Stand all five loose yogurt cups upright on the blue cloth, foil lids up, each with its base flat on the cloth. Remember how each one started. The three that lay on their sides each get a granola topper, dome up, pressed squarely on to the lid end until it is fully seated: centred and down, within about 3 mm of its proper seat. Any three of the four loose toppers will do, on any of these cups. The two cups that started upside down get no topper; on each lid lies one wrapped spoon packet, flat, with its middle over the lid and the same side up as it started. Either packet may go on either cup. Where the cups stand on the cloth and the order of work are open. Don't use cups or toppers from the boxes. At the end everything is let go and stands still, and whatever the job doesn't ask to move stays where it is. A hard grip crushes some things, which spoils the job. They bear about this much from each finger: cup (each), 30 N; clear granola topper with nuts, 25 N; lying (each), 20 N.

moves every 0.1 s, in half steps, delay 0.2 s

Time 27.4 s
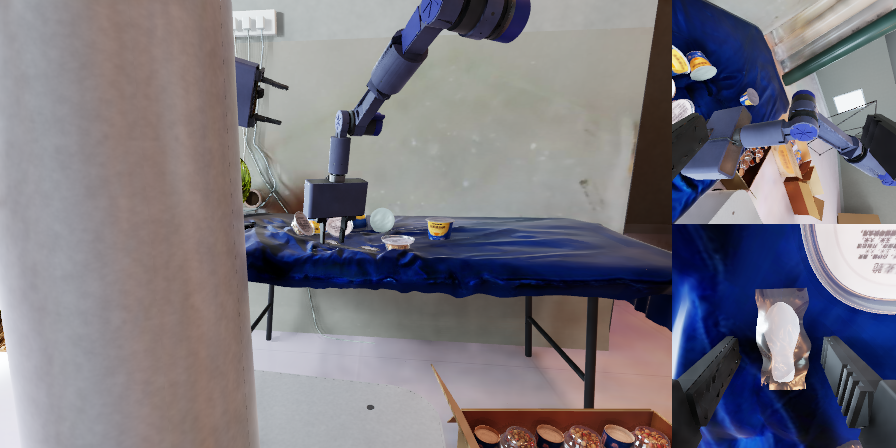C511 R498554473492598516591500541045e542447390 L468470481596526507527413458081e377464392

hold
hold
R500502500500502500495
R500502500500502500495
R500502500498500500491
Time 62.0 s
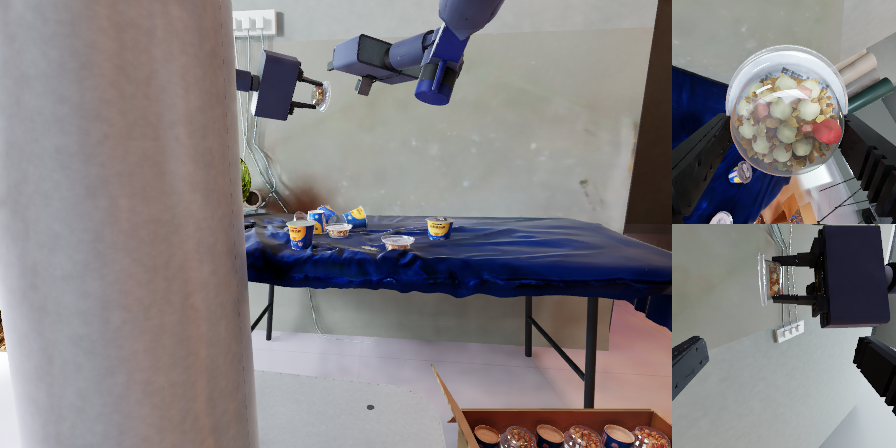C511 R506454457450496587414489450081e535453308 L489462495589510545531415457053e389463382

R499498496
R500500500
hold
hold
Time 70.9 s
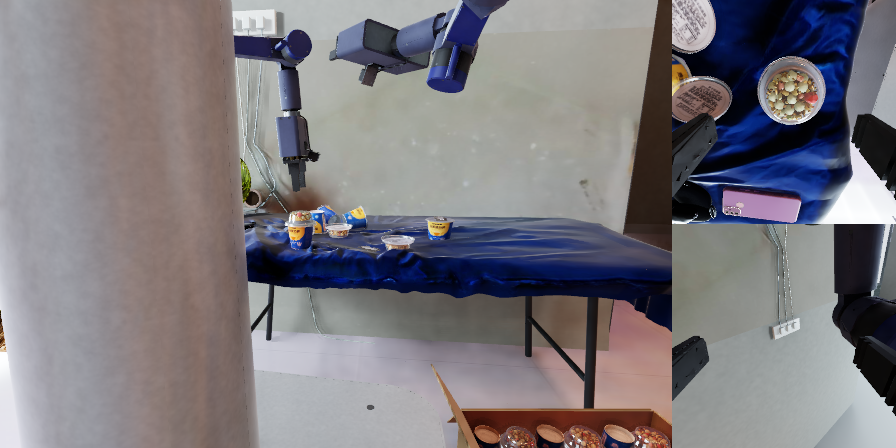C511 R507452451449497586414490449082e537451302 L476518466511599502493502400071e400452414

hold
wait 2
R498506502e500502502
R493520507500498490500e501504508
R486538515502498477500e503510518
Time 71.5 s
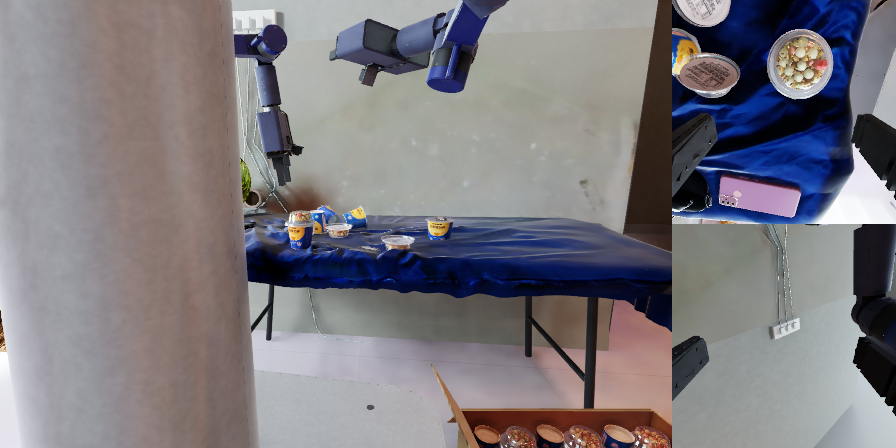C511 R507452451449497586414490449082e537451302 L470516467515599502497503400071e391455412

R480554524504496467500e505514528
R475572531504494458500e507518537
R472586538507492450500e508520545
R471596542509490441500e510522553
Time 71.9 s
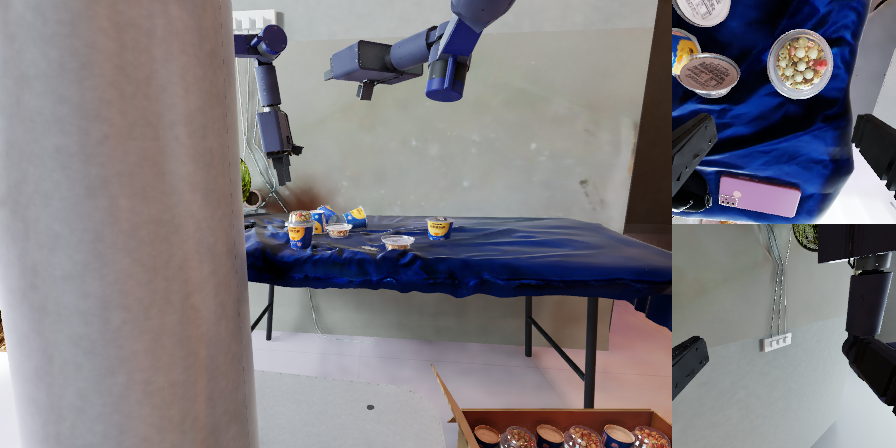C511 R504462455447505585416507447082e538453306 L470516467515599502497503400071e391455412

R474604546512486435500e511522559
R478608547514482430500e512522565
R481612548514480424500e513520571
R487612551518476419500e514518575
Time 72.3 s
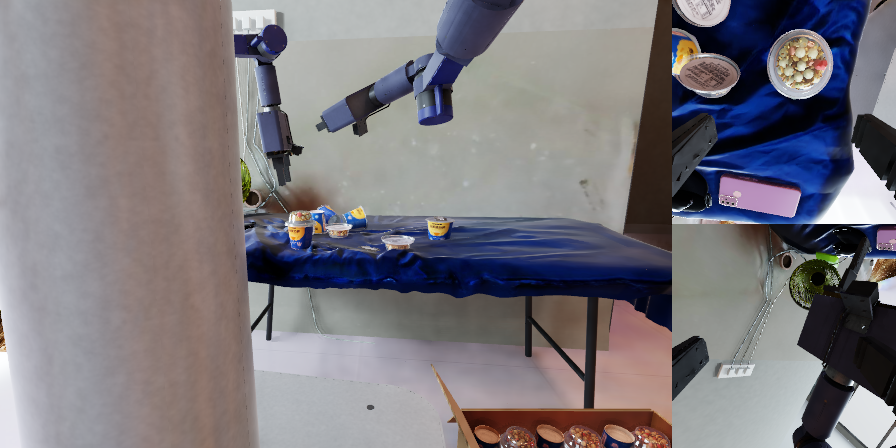C511 R498484464447524581434548442082e540458318 L470516467515599502497503400071e391455412

R494610554519470415500e515516581
R502604555520466413500e515512583
R510596555523462414500e515508583
R517588558523460414500e516504585
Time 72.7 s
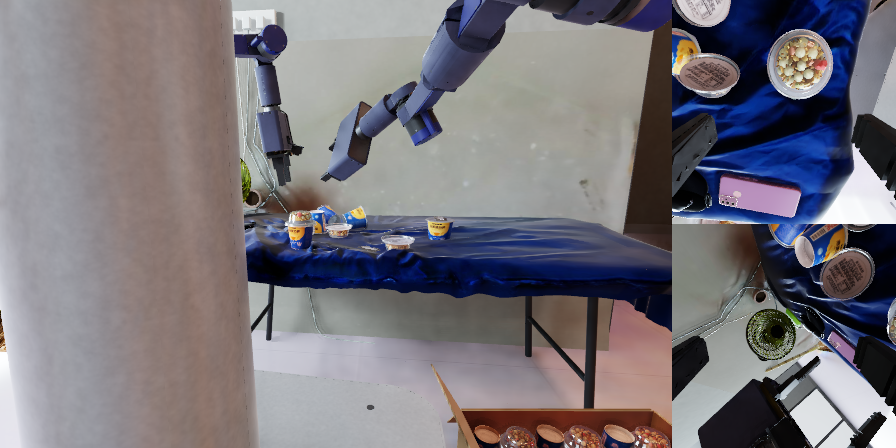C511 R495508474453546575488581443082e543461334 L470516467515599502497503400071e391455412

R523576557523458414500e515500581
R529566560523456414500e515496581
R535554559522456419500e514492577
R537544558520456423500e514490575
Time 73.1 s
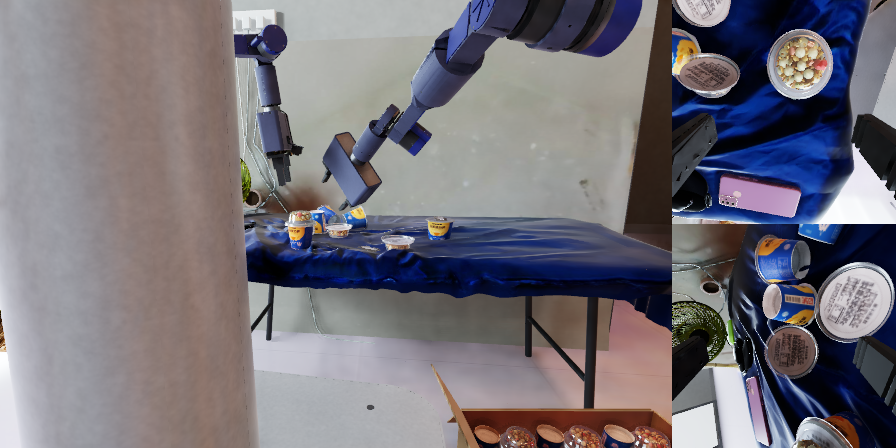C511 R499527486466561572558574465082e546462351 L470516467515599502497503400071e391455412

R537534554517458428500e513488569
R538526552516458432500e512486565
R535520546513462439500e511484557
R532512543513466447500e509484551
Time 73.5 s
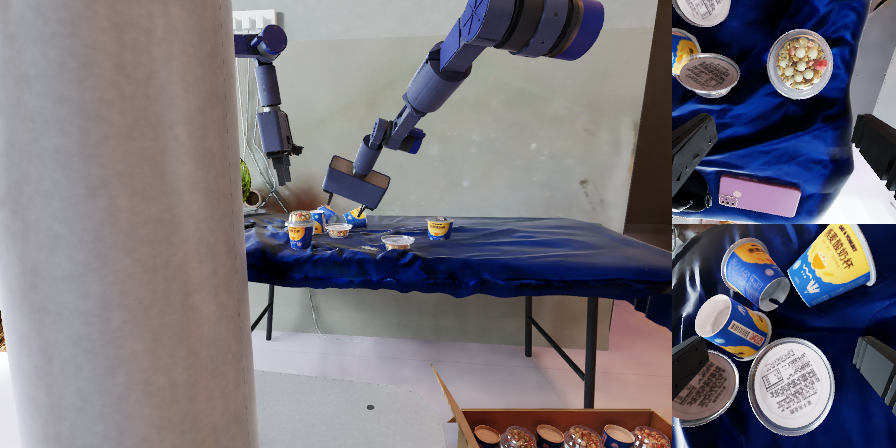C511 R507537498479567572595530499082e549460366 L470516467515599502497503400071e391455412

R528506540510470453500e508486543
R524504530508478464500e507488535
R516500521505482475500e504492524
R508502511503490485500e503494514
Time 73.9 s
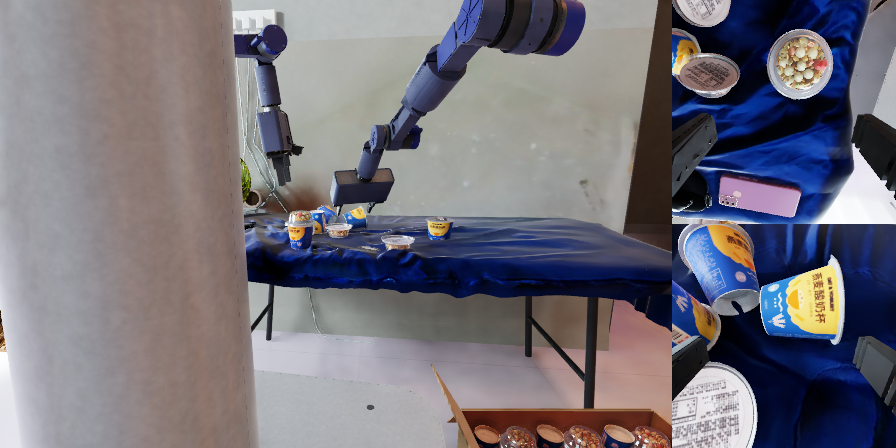C511 R514539506488567573597492524082e551457376 L470516467515599502497503400071e391455412

R503500506501498496500e501498506
hold
hold
hold
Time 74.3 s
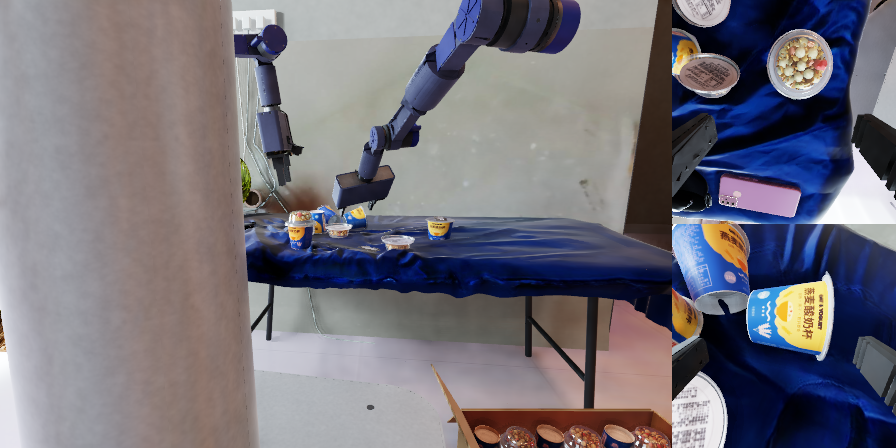C511 R515539508489567574594483529082e552456379 L470516467515599502497503400071e391455412

hold
R501504508
R503508514498502498500
R501506518498504500500
R498504513
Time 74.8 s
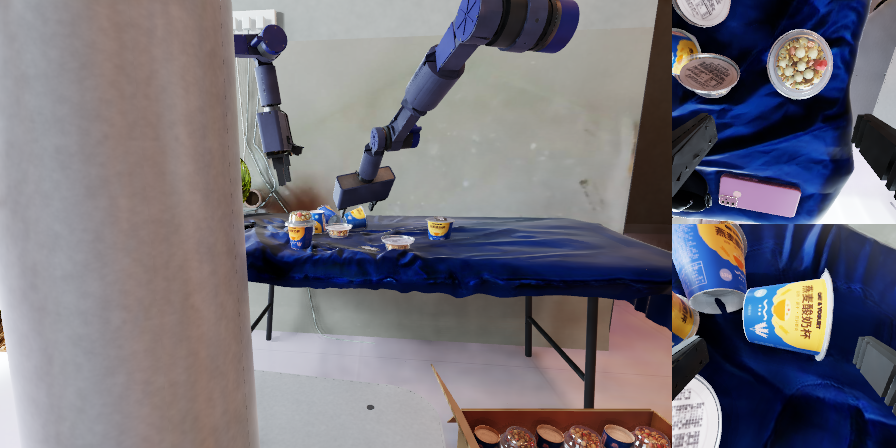C511 R515540509489567574594482530082e552455380 L470516467515599502497503400071e391455412

R499506508
R499508508
R498506511
R498506511
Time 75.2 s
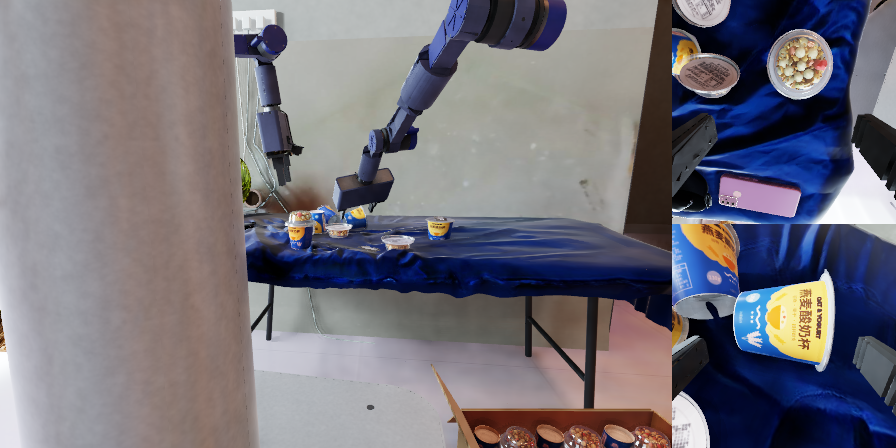C511 R515542511490567573594483528082e549453384 L470516467515599502497503400071e391455412

R498506511
R499506508
R499506506
R499504506
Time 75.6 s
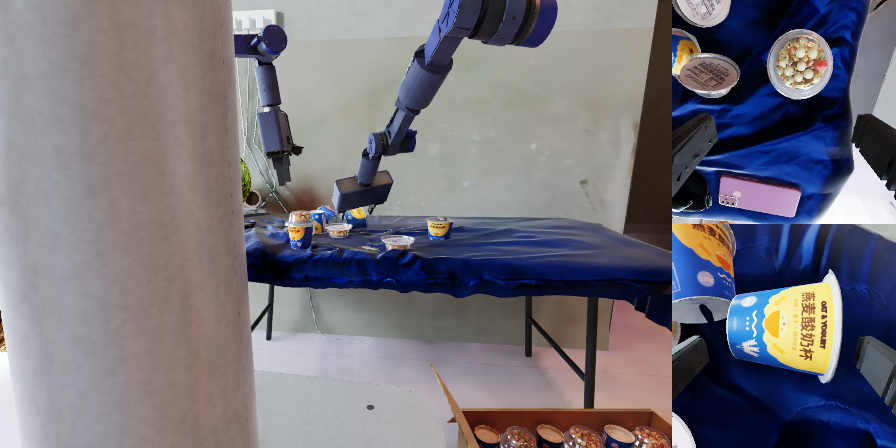C511 R515543513490567573594483528082e548450388 L470516467515599502497503400071e391455412

R497504507
R499504506
R499504506
R499506506
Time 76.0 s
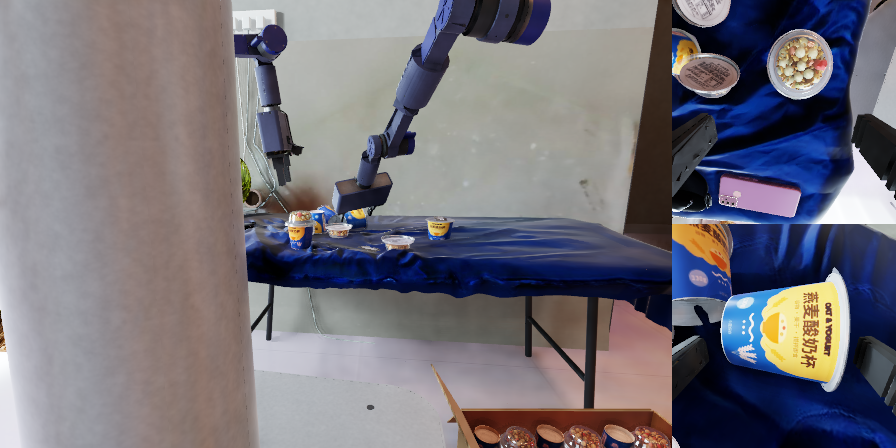C511 R515545514490567573594483528082e547448391 L470516467515599502497503400071e391455412

R497506507
R499504506
R499502506
R499504506
